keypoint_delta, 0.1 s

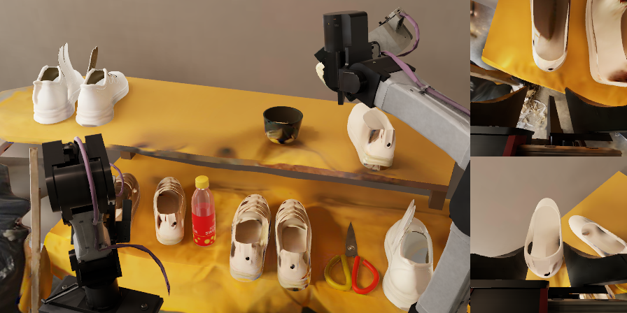R 221 359 940, 37 15 92, 63 69 -36, 66. L -310 788 910, -2 70 71, 100 0 3, 86. Camera 827, 0 52 85, 100 0 0

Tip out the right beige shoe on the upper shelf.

R541510490507529490466465522 L499498503509498499499498504
